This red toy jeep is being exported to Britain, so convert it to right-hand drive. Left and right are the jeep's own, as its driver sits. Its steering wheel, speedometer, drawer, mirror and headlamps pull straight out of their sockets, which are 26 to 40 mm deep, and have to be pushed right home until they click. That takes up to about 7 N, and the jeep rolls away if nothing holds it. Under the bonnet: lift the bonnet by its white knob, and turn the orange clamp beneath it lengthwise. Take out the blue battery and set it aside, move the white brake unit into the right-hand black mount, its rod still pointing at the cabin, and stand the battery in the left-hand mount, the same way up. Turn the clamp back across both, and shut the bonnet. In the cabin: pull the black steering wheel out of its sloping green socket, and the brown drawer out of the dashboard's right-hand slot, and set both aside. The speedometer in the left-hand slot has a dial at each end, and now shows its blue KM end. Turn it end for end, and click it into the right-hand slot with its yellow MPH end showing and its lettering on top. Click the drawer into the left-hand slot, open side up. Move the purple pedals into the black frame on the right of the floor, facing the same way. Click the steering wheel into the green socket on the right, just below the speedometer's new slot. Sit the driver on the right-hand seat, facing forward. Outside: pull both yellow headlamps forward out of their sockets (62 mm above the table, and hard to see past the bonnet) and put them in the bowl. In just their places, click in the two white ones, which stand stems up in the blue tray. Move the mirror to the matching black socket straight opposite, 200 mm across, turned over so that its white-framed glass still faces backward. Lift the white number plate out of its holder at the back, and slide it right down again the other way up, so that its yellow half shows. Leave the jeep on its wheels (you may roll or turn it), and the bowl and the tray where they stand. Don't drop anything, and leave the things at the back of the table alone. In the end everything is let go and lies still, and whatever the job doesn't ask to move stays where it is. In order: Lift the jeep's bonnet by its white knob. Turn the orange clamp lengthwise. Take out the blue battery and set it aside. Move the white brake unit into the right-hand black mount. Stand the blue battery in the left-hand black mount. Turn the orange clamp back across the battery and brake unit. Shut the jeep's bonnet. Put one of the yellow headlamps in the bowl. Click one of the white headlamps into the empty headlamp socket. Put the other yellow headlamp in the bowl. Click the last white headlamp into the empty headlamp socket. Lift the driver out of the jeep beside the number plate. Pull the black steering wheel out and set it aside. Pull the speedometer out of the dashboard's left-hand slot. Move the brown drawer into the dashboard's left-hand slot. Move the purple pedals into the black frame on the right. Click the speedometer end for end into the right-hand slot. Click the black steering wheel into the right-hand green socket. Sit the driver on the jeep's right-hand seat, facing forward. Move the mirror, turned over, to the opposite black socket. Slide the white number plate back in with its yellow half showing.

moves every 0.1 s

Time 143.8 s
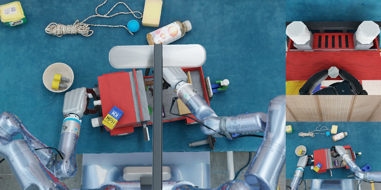C576 R507796335411539478476499597043e595722289 L462806317578562513484499599016e413729283

R503511504499504503500
R503509503499503502500
R502507503499502502500
R502506503500502502500
R502506502500502502500
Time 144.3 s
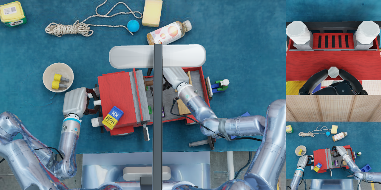C576 R509801336408535482481500598043e595728287 L462806317578562513484499599016e413729283

R502506503499502502500
R501505503499502501500
R500502501
hold
hold
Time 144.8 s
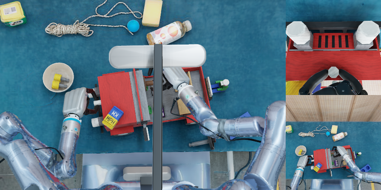C576 R509802337407534484483500598043e595730287 L462806317578562513484499599016e413729283

hold
R497508501
R494516500
R493516498
R495513497
R497506499500500500461
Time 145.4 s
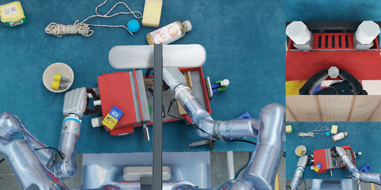C576 R507808337407534484483500599029e593735286 L462806317578562513484499599016e413729283

R499503499500500500461
R500500500500500500488
R500500500500500500488
R500500500500500500488
R504501501
R508501503501501500490
R511501504
